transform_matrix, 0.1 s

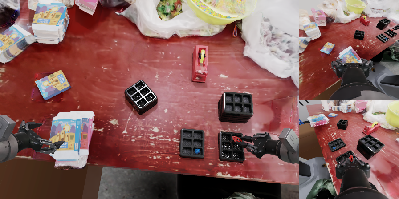R 435 -298 47, 35 54 -76, 84 -54 0, 18. L 362 351 166, 50 -28 -82, -50 -86 -1, 102. Camera 101 5 1010, 44 4 -90, 10 -100 0
right matrix: 0.412 0.839 0.354 0.435 0.640 -0.544 0.542 -0.298 0.648 0.003 -0.762 0.047; gripper: 0.018
left matrix: 0.708 -0.502 0.497 0.362 -0.415 -0.865 -0.283 0.351 0.572 -0.006 -0.820 0.166; gripper: 0.102

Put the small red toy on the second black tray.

right matrix: 0.394 0.854 0.339 0.434 0.652 -0.520 0.551 -0.290 0.648 0.004 -0.762 0.040; gripper: 0.005
